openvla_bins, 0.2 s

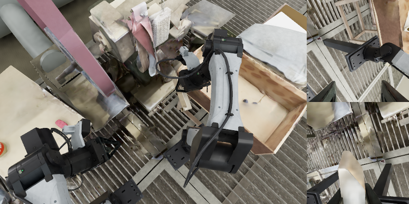R 94 -50 683, -45 29 84, 84 -19 51, 19. L -124 135 579, 60 -12 79, 66 -49 -57, 48. Camera 821, -1 -35 -94

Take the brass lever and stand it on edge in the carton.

171 121 130 138 141 115 0 128 128 128 128 128 128 126
